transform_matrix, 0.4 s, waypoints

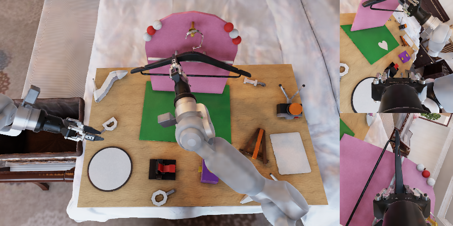R 669 94 405, 95 28 -15, 2 40 91, 27. L 386 312 330, 6 -79 -61, -57 -53 63, 51. Camera 167 26 1077, 40 8 -91, 14 -99 -2
right matrix: -0.319 0.022 0.948 0.669 0.870 0.405 0.283 0.094 -0.377 0.914 -0.148 0.405; gripper: 0.027
left matrix: 0.822 -0.566 0.061 0.386 -0.306 -0.531 -0.790 0.312 0.480 0.631 -0.610 0.330; gripper: 0.051

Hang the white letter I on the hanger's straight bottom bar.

right matrix: -0.328 0.031 0.944 0.669 0.868 0.403 0.288 0.095 -0.372 0.915 -0.160 0.398; gripper: 0.042
left matrix: 0.822 -0.566 0.061 0.386 -0.307 -0.531 -0.790 0.312 0.479 0.630 -0.611 0.330
